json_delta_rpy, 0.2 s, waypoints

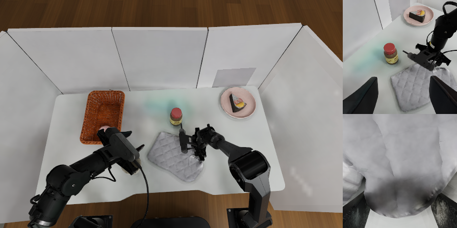R 331 -145 12, 0 0 -100, 100 5 0, 59. L 260 115 391, 57 -58 -59, -75 -66 -7, 56. Camera 66 9 1006, 42 -3 -91, -4 -100 1

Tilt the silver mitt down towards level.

{"right": {"position": {"x": -1.2, "y": -2.3, "z": 26.3}, "rotation": {"roll": 0.0, "pitch": -0.1, "yaw": -1.0}, "grip": 0.37}, "left": {"position": {"x": 0.5, "y": -0.7, "z": -1.0}, "rotation": {"roll": -0.1, "pitch": 0.2, "yaw": 0.0}, "grip": 0.55}}
